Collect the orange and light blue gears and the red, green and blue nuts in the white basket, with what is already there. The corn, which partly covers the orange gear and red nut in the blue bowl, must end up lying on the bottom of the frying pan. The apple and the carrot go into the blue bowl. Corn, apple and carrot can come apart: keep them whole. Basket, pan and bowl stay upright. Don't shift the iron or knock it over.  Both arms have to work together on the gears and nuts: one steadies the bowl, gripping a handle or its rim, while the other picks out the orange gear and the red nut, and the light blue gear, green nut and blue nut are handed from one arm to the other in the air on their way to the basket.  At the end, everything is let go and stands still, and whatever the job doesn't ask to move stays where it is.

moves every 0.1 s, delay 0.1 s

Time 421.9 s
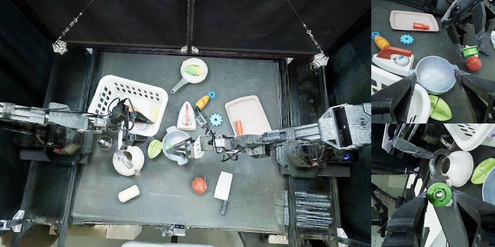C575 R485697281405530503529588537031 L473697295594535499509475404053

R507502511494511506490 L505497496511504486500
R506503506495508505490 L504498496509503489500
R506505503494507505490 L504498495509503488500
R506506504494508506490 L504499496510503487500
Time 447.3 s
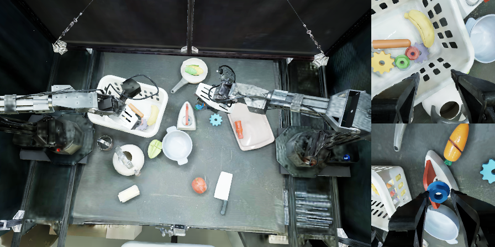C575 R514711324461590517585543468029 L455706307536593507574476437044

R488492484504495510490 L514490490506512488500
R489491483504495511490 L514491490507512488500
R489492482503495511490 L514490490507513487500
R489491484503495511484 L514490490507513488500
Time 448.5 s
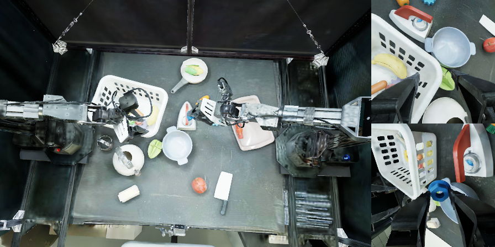C575 R504704311429568519566573484025 L465702300571570504534471411044

R491493485503495509490 L510491491505507488500
R491492485502495509490 L510490491504506487510
R491492484503495509490 L510490491504505485510
R489492482503494511490 L511489490505506483506
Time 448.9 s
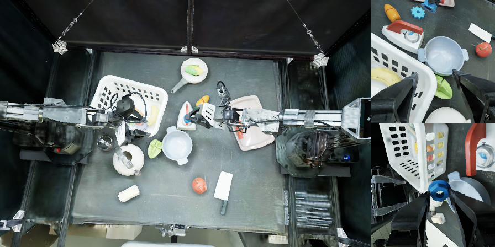C575 R501702308422560517558580488025 L468700298581559503524471407051

R489492481503494511490 L511490490506506483500
R489492482502495511490 L510491491506506484500
R490495482502495510490 L509493491507506485500
R490496482502496511490 L508493492509506485500
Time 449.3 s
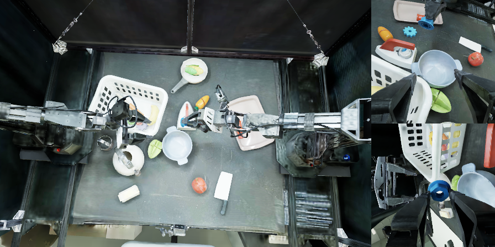C575 R498699303414548515547588493025 L471698296591542501514473405054

R491497484502496510490 L508493492509506487500
R491498483502496510490 L507493492509506486500
R492497484502496511490 L507494492510506485500
R493498486502496510490 L506494493509505487500
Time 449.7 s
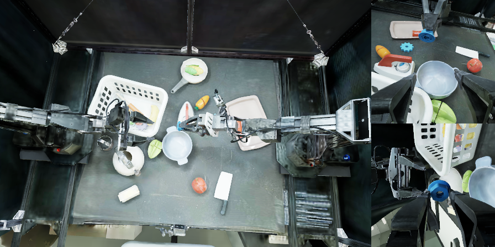C575 R495697299408536513536593496025 L473697295596527499504481402054

R494498487502496510490 L505494493510504487500
R494498488501496511490 L506494493511503486500
R494499487501496509490 L505495494509503487500
R495499487501496510490 L504496494506502490500
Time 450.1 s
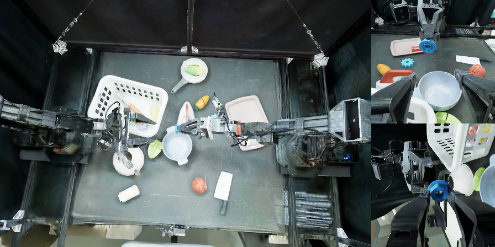C575 R493695297404524511524597498025 L475696294599512497498492400054

R495499488501496512490 L504496495505502492500
R495499489501496513490 L504496495505502493500
R496500489501496511490 L504497495504502495500
R496500490501497507490 L504498496503501497500
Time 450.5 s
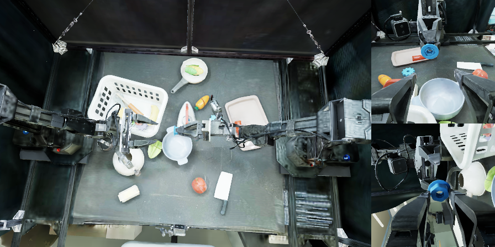C575 R491694295401510508510600499025 L476695293600504496497497400054

R495501491501497504490 L504497496
R495502492501497503490 L505496496
R493499493501498504490 L506495496
R492497493501498505490 L507494496
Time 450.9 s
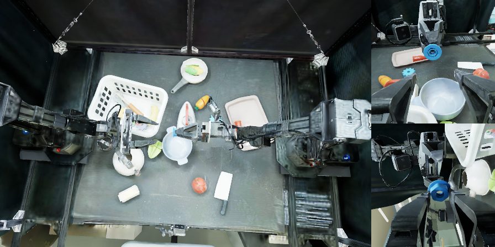C575 R490695293400505506505600500025 L477696293600504497497499400054

R493497493501498504490 L506494496
R493497494 L506494496
R492497494 L507494496
R492498494 L508493495
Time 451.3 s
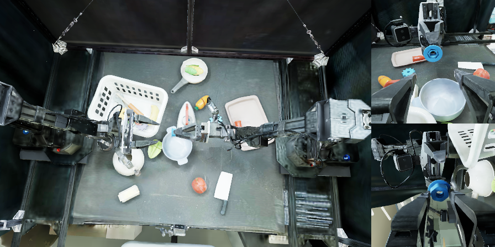C575 R489695293400503506503600500025 L478696293600504497497499400054

R492497494 L508494496
R491498494 L508494496
R491498494 L507495496
R494498495 L506494496
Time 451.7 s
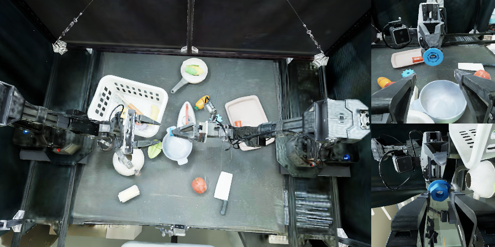C575 R487695293400502506502600500025 L479696293600504497497499400054

R496499494 L505494496
R496498494 L504494496
R496499494 L504494496
R496499494 L503494496
R496499494 L504493496
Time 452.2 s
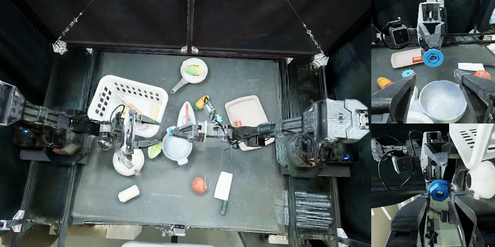C575 R487695293400502506502600500025 L480696293600503496496499400054

R497498494 L503495497
R497498495 L502496498
R497498496 L502496498
R498499497 L502495497
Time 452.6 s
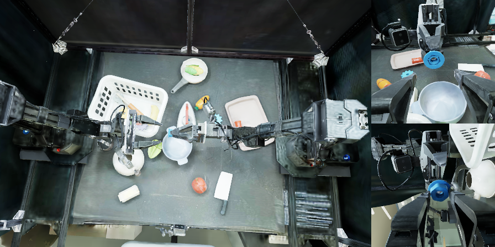C575 R486695293400502505502600500025 L480696293600503496496499400054

R498499497 L502496497
R498499497 L502496497
R498498497 L502496498
R498499497 L502496497
R498499497 L502496498
R499499497 L502496497
R499499498 L502496498
L502496498
R499499498 L502496498
R499499498 L502496498
L502496498
L502495498
L502496498
L502496498
L502495498
L508493497
L513491497
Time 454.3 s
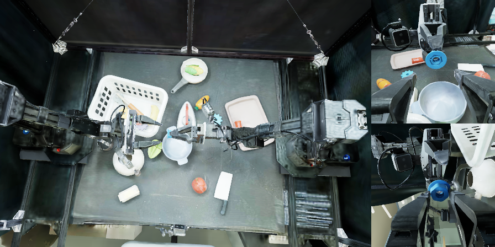C575 R486694292400501505501600501025 L480695293600503496496499400054

L514490496
L513493497
L512495497
L511496497
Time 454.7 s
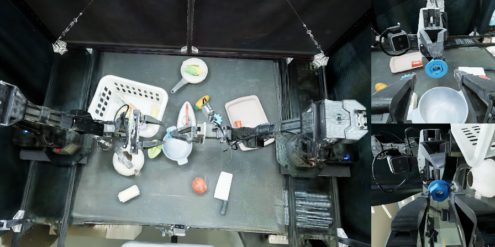C575 R486694292400501505501600501025 L484694292600503496496499400054

L511496497
L511496497
L510495498
L507496497
